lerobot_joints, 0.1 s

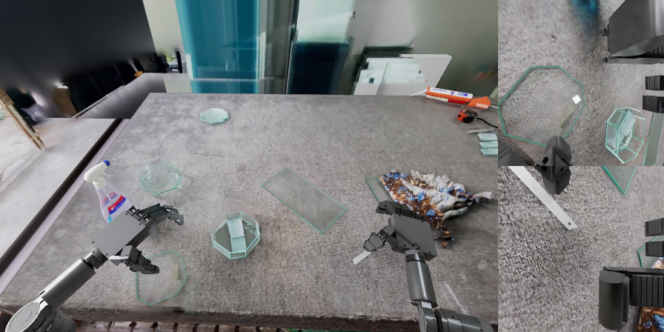R joints -108 118 -72 100 146 -18 18, 457 -416 48, 30 21 -93, -66 75 -5, 122, tips -60 -29 152, -100 -166 147, -76 -187 143, -6 -90 65. L joints -64 -90 -113 103 -109 -58 -80, 393 261 102, -6 -35 -94, 99 -15 -1, 123, tips -62 50 146, -92 187 127, -70 213 122, -11 105 32. Torso joints 88. Base. Camera 58 1 730, 72 0 -69, 0 -100 -1
{"right_j1.pos": -108.5, "right_j2.pos": 117.9, "right_j3.pos": -71.8, "right_j4.pos": 100.4, "right_j5.pos": 145.7, "right_j6.pos": -18.1, "right_j7.pos": 17.6, "right_grip.pos": 98, "right_thumb_x.pos": -59.7, "right_thumb_y.pos": -28.7, "right_thumb_z.pos": 151.6, "right_index_x.pos": -100.2, "right_index_y.pos": -165.9, "right_index_z.pos": 146.6, "right_middle_x.pos": -76.4, "right_middle_y.pos": -187.0, "right_middle_z.pos": 142.8, "right_ring_x.pos": -5.6, "right_ring_y.pos": -90.3, "right_ring_z.pos": 64.6, "left_j1.pos": -64.5, "left_j2.pos": -89.8, "left_j3.pos": -113.0, "left_j4.pos": 102.5, "left_j5.pos": -109.4, "left_j6.pos": -57.9, "left_j7.pos": -79.9, "left_grip.pos": 95, "left_thumb_x.pos": -61.8, "left_thumb_y.pos": 49.7, "left_thumb_z.pos": 146.1, "left_index_x.pos": -92.0, "left_index_y.pos": 187.4, "left_index_z.pos": 127.4, "left_middle_x.pos": -70.1, "left_middle_y.pos": 213.4, "left_middle_z.pos": 122.0, "left_ring_x.pos": -11.2, "left_ring_y.pos": 104.8, "left_ring_z.pos": 32.0, "t1.pos": 88.4, "forward.pos": 0.0, "left.pos": 0.0, "turn_left.pos": 0.0}

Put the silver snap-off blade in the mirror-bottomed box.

{"right_j1.pos": -106.9, "right_j2.pos": 115.1, "right_j3.pos": -70.8, "right_j4.pos": 96.8, "right_j5.pos": 146.3, "right_j6.pos": -19.5, "right_j7.pos": 19.0, "right_grip.pos": 100, "right_thumb_x.pos": -59.5, "right_thumb_y.pos": -29.0, "right_thumb_z.pos": 151.6, "right_index_x.pos": -99.7, "right_index_y.pos": -165.2, "right_index_z.pos": 146.7, "right_middle_x.pos": -75.9, "right_middle_y.pos": -186.2, "right_middle_z.pos": 142.9, "right_ring_x.pos": -5.7, "right_ring_y.pos": -90.1, "right_ring_z.pos": 63.8, "left_j1.pos": -64.5, "left_j2.pos": -89.8, "left_j3.pos": -113.0, "left_j4.pos": 102.5, "left_j5.pos": -109.4, "left_j6.pos": -57.9, "left_j7.pos": -79.9, "left_grip.pos": 96, "left_thumb_x.pos": -62.0, "left_thumb_y.pos": 50.0, "left_thumb_z.pos": 146.0, "left_index_x.pos": -92.0, "left_index_y.pos": 187.5, "left_index_z.pos": 127.3, "left_middle_x.pos": -70.0, "left_middle_y.pos": 213.2, "left_middle_z.pos": 122.1, "left_ring_x.pos": -11.1, "left_ring_y.pos": 104.8, "left_ring_z.pos": 32.3, "t1.pos": 88.4, "forward.pos": 0.0, "left.pos": 0.0, "turn_left.pos": 0.0}
